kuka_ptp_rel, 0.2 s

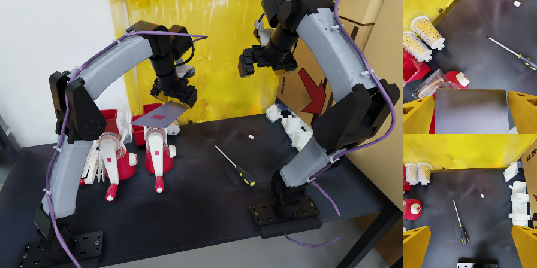R joints 8 71 100 -85 3 6, 254 -285 347, 55 2 -84, 1 -100 -2, 93. L joints -50 123 137 -85 -2 -11, 301 -40 247, 25 -23 -94, -62 -78 3, 78. Camera -371 20 665, 76 -16 -63, -20 -98 1

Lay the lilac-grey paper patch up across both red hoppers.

R: GRIP(93.0)
L: PTP_REL {A1 5.48, A2 -3.92, A3 -5.55, A4 -1.04, A5 6.95, A6 19.60}
L: GRIP(76.1)
